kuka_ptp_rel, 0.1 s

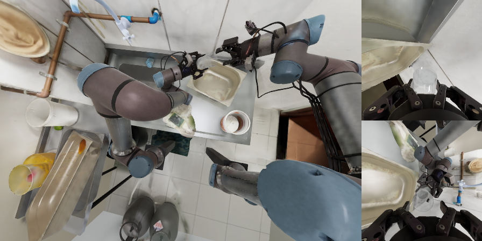R joints 83 -72 94 -115 -40 2, 641 -28 265, 13 75 -64, 7 64 76, 88. L joints 70 -47 110 -233 -124 41, 656 40 200, 58 -80 -15, 72 42 56, 68. Camera 229 70 773, 9 9 -99, 17 -98 -7

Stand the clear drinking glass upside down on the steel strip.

R: PTP_REL {A1 0.05, A2 -0.02, A3 0.10, A4 -0.12, A5 -0.02, A6 0.07}
L: GRIP(27.5)
